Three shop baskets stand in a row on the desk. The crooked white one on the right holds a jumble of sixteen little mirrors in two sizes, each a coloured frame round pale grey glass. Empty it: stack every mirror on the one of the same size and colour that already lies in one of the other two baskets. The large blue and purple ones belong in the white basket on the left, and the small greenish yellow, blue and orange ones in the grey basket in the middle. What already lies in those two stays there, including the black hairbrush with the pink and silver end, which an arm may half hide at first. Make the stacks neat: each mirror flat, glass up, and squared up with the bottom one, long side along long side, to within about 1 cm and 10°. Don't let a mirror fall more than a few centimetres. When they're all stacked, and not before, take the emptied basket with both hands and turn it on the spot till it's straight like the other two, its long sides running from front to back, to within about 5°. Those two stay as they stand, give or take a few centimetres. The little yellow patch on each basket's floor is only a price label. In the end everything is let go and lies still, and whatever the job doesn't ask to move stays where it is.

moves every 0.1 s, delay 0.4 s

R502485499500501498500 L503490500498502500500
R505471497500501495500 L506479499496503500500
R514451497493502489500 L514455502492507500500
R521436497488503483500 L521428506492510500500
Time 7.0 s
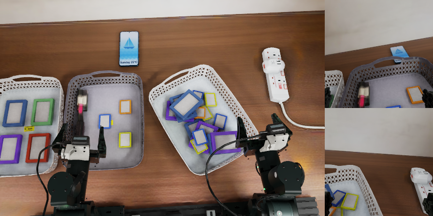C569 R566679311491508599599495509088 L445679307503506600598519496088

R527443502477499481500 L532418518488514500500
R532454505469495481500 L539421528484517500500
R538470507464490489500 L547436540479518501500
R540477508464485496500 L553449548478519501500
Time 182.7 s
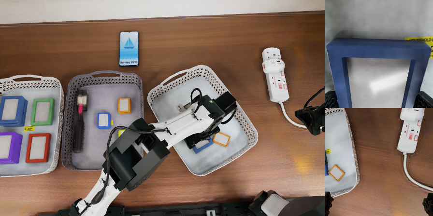C569 R598663310476582552596512527088 L530724309501600501587499549065

L483398510508503492490
L473399516510505490490
L448419518509506493490
L431439521509507495490
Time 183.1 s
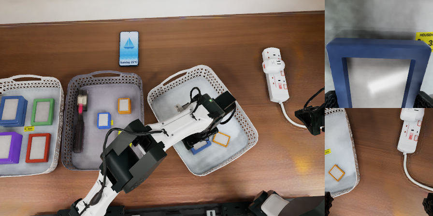C569 R598663310476582552596512527088 L526718306497600499587503549065

L417459518508510498490
L410474513506512501490
L409482511505514503490
L409486510505515503490
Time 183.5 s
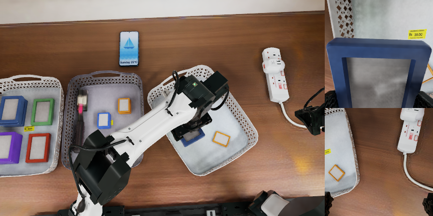C569 R598663310476582552596512527088 L516692309502600503588496547065

L409488510505516504490
L410490510506517504490
L411492510506519505490
L412493510506519505490
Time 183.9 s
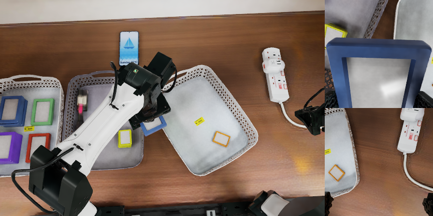C569 R598663310476582552596512527088 L486686315501600506590496543065

L412498511503520505490
L412503511501520505490
L413505512500520505490
L413503516502519504490
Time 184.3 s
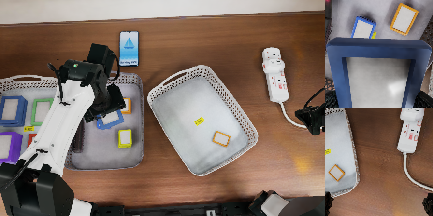C569 R598663310476582552596512527088 L456686319499600507593499536065

L412497519504519504490
L412493519505518505490
L413498518505517504490
L414503517504516504490
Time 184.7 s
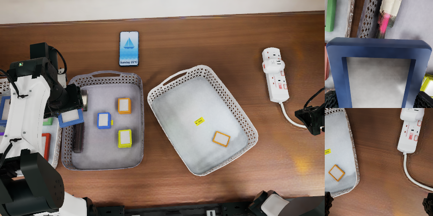C569 R598663310476582552596512527088 L426690322497600505596502526065

L421507515503514503490
L429509514503513503490
L445511510503511502490
L457513508503508501490
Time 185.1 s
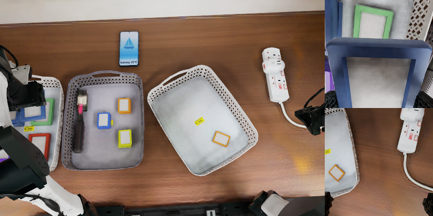C569 R598663310476582552596512527088 L396692327494600506599505516065

L474512506502506500490
L486511506502505499490
L492502506503503500490
L492494507505502501490
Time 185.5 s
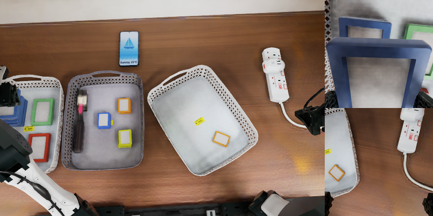C569 R598663310476582552596512527088 L374700330494600505600506508065

L492489507506501502490
L492489507506501502490
L493489506505501501490
L494489505505501501490
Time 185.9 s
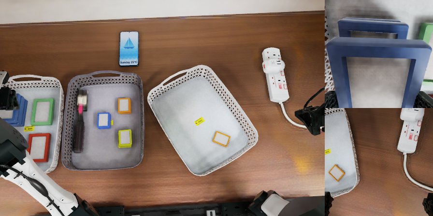C569 R598663310476582552596512527088 L371707330496600502600504504065

L495490504505501501490
L497494502503500500490
L499494502
L501494502
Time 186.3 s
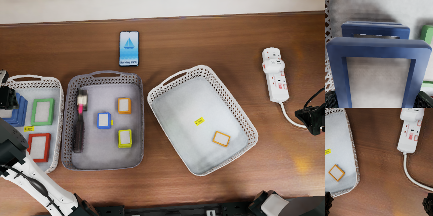C569 R598663310476582552596512527088 L370706331495600503600505504065

L501495501
L501496500
L501496500
L500497500
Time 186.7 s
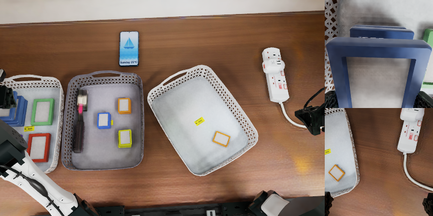C569 R598663310476582552596512527088 L369705332495600506600505503065

L500496500
L500497500
L500497500
L500497500
L500497500
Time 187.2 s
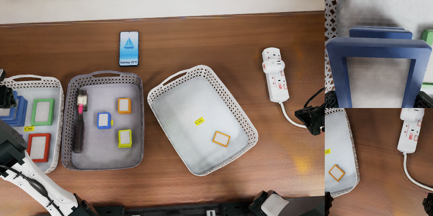C569 R598663310476582552596512527088 L369705332495600506600505503065

L500497500
L500497500
L500497500
L500498500
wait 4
L500509500499500499505
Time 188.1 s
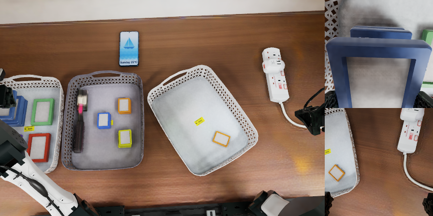C569 R598663310476582552596512527088 L369704332495600506600505503065

L499518501497500498500
L499523501497500497500
L499529501496499496500
L499532501495499496500
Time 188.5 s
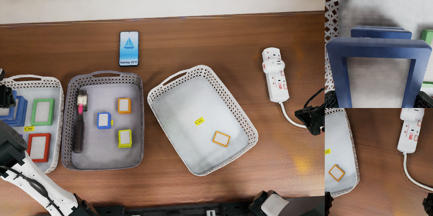C569 R598663310476582552596512527088 L369704332495600507600505503065

L499534501495499495500
L499529500496500496500
L499523500497500497500
L499520500497500497500
L500520500497499497500
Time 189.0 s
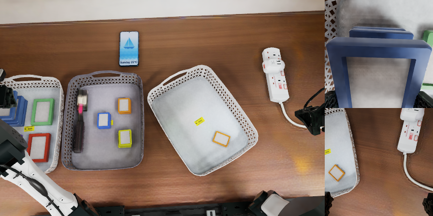C569 R598663310476582552596512527088 L369706332496600505600504503065

L499520500497499497500
L500521499497499497500
L501519499497500497500
L500511499
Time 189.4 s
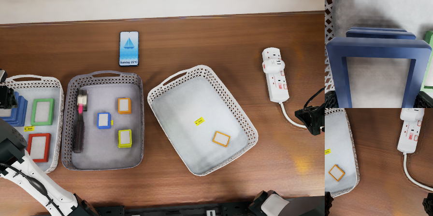C569 R598663310476582552596512527088 L368708332496600505600504503065

L499484500503500502518
L499459502507500506518
L512450500507500505510
L525444497506501504500
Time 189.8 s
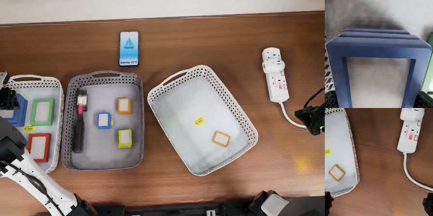C569 R598663310476582552596512527088 L369712332499600502600501503065

L552454492503502501500
L575471490499504498500
L591485489499506496500
L593490488500505497500
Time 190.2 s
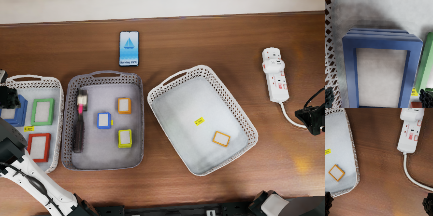C569 R598663310476582552596512527088 L369706332496600505600504504082

L592491485502504498494
L591492485503504498494
L592494484503504498494
L591497483503504497500
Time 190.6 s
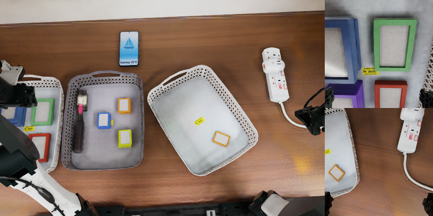C569 R598663310476582552596512527088 L391698329498600505600502498082

L590498482502504497500
L589499481502504497500
L589500480502504497500
L588501479502503497500
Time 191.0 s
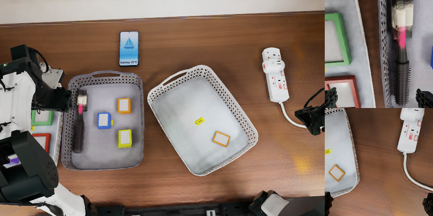C569 R598663310476582552596512527088 L421697326500600507599501489075

L586506478501502498500
L584511477499502499500
L582511477499502500500
L580512478498501501500
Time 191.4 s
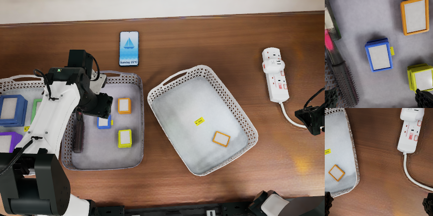C569 R598663310476582552596512527088 L452697323503600509598499478074

L581509484500501501500
L583503489503501500500
L583502490505501500500
L582504490505501500500
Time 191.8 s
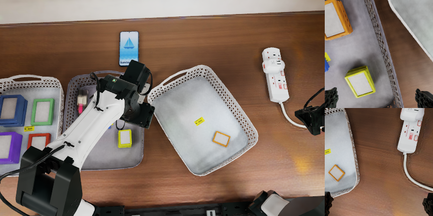C569 R598663310476582552596512527088 L482700316506599509595497469074

L579506491505501501500
L577508491504501501500
L568511491504500501500
L562513492505500500500
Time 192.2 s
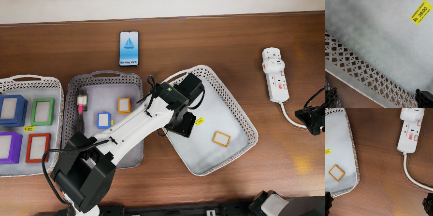C569 R598663310476582552596512527088 L513702311508599508593495462074

L543520495504500501500
L528525498504499503500
L512526501503499504500
L505523503503499504500
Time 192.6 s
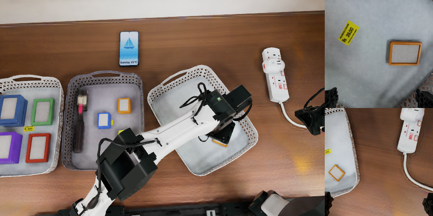C569 R598663310476582552596512527088 L540706308511599510591494458074

L502512502503500503500
L501505502503500503500
L501500501503501502500
L501499501503501502500
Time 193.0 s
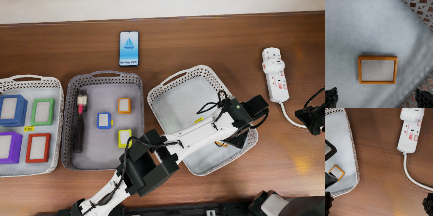C569 R598663310476582552596512527088 L550714307510599510591495459074

L499500500503501502500
L499501500503501502500
L499501499503501502500
L499501499
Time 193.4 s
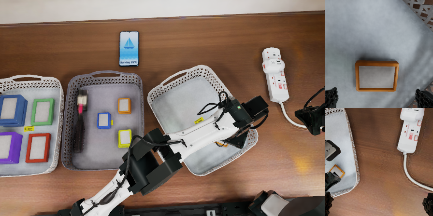C569 R598663310476582552596512527088 L550716308510599510591495459074

L499501499
L498501499
L498501499
L498502499
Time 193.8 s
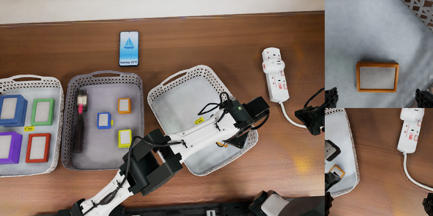C569 R598663310476582552596512527088 L550716308509599512591497459074

L498502498
L498501498
hold
hold
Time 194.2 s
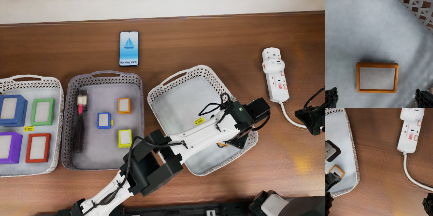C569 R598663310476582552596512527088 L551716308508599513591498458074

hold
hold
L500498500
L501506499499500501500
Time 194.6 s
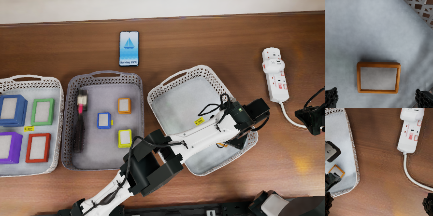C569 R598663310476582552596512527088 L550717308508599513591498458074

L502514499498500502500
L502519499
L502524499498499503500
L502522500498499502500
L502520500
L502514501
L501511500
L500510499
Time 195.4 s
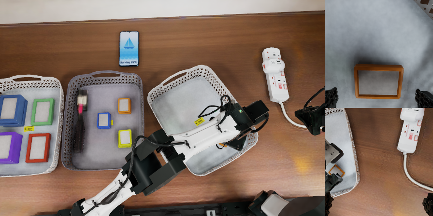C569 R598663310476582552596512527088 L550721307506599512591500458074

L500510499
L500510499
L500510500
L500508500
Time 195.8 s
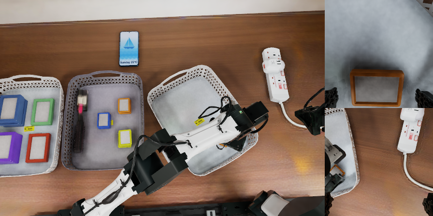C569 R598663310476582552596512527088 L550722307506599512591499458074

L501504500
L502501500500500500475
L502501501500500500475
L501501501500500500489
L501501501500500500493
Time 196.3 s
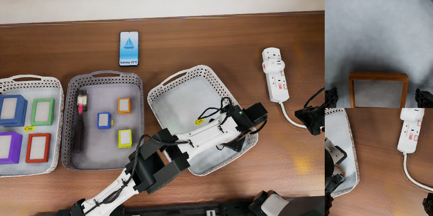C569 R598663310476582552596512527088 L550725307504599511591501458074

L501501500500500500493
L501501500500500500493
L501481501501500497460
L502461501503500495490
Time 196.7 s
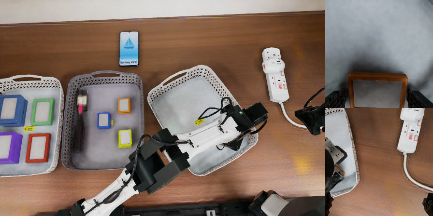C569 R598663310476582552596512527088 L550725307505599511591500459057

L490447505504502494490
L480433510505504493490
L459422518506512493490
L439423525506519495490
L421437530506527499490
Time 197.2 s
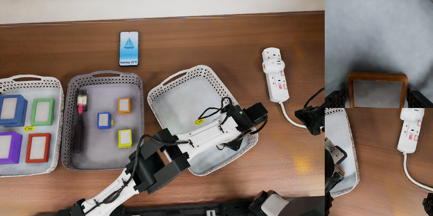C569 R598663310476582552596512527088 L550724307504599510591501459057

L415449529506534501490
L414459525506542503490
L415462522506547503490
L415465522507549503490
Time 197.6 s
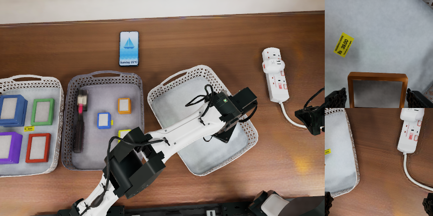C569 R598663310476582552596512527088 L537706312509599514587499450057

L415468522507551503490
L417478521507549503490
L419487520506548503490
L431503515505542503490
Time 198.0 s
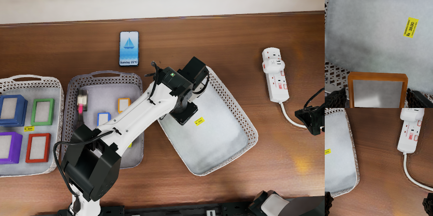C569 R598663310476582552596512527088 L509696324509599514567504426057

L442514512505537502490
L465532504501529501490
L482546499497522500490
L494545493493514500490
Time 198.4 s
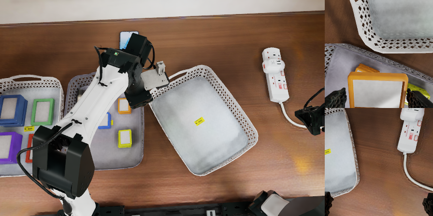C569 R598663310476582552596512527088 L480692335510599514533510406057

L499534490492509499490
L500513492496505498490
L500502495499503497490
L500498495500502496490
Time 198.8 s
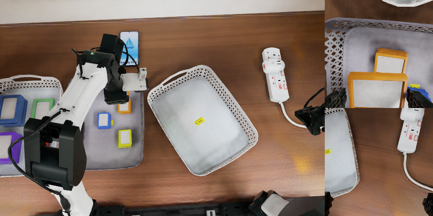C569 R598663310476582552596512527088 L467704340510599512509511401057

L500498495500501497490
L500498495500501497490
L499498494500501497490
L499497495
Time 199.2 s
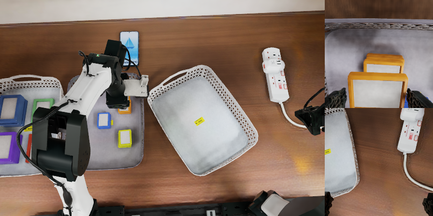C569 R598663310476582552596512527088 L467710339509599507504506400057

L499495498
L500492500
L501492501
L500493501
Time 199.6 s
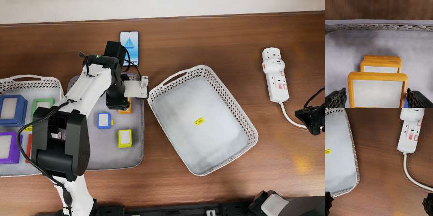C569 R598663310476582552596512527088 L467711338511599505503505400057

L500495501
L500498500
hold
hold
